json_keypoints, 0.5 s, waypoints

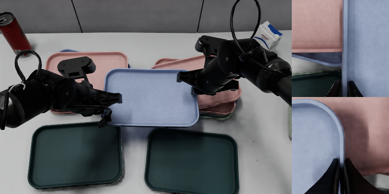R 386 -133 116, 25 24 -94, -3 -97 -25, 5. L 339 101 117, 31 -23 -92, -1 -97 24, 5. Camera 16 -11 724, 50 1 -87, -1 -100 -1
{"right": {"points": [355.8, -161.3, 228.7, 386.0, -121.0, 119.1, 385.2, -145.0, 112.8]}, "left": {"points": [301.6, 128.9, 227.9, 338.8, 89.0, 120.3, 339.0, 113.1, 114.3]}}

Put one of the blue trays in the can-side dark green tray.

{"right": {"points": [263.8, 10.6, 230.9, 291.7, 51.3, 121.1, 293.0, 32.0, 116.1]}, "left": {"points": [183.3, 297.7, 228.1, 225.0, 263.8, 120.3, 223.4, 283.2, 115.5]}}
